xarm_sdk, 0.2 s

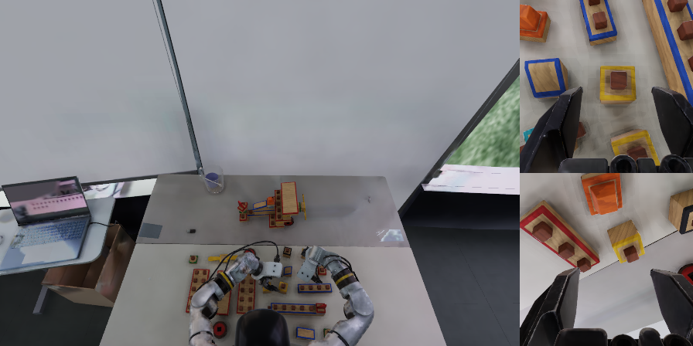R 366 -200 88, 41 -6 -91, 53 83 18, 50. L 280 -67 58, -19 -68 -71, -96 26 1, 50. Camera -67 -1 1086, 65 -1 -76, -3 -100 -2
right.set_servo_cartesian([366.1, -199.9, 88.2, 168.8, 21.7, 143.3])
right.set_gripper_position(528)
left.set_servo_cartesian([279.6, -66.8, 57.7, 178.9, -44.7, -104.4])
left.set_gripper_position(525)

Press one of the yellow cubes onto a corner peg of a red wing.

right.set_servo_cartesian([387.6, -206.5, 88.2, 179.2, 29.1, 161.1])
right.set_gripper_position(520)
left.set_servo_cartesian([279.3, -68.1, 59.9, 179.2, -44.9, -104.9])
left.set_gripper_position(520)
